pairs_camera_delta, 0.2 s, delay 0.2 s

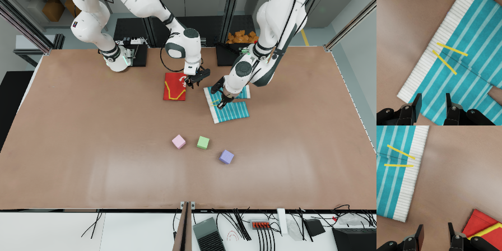R 46 -268 977, 10 45 89, -87 48 -14, 40. L 221 -126 936, -2 30 95, 69 -68 23, 39. Camera 937, -2 -33 -94

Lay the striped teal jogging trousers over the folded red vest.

R: position x=+64 y=-8 z=+49 rotation rx=+3.1 ry=+2.2 rz=+12.3 grip=+1 | L: position x=-38 y=+71 z=+11 rotation rx=+2.7 ry=+8.4 rz=+27.4 grip=+1
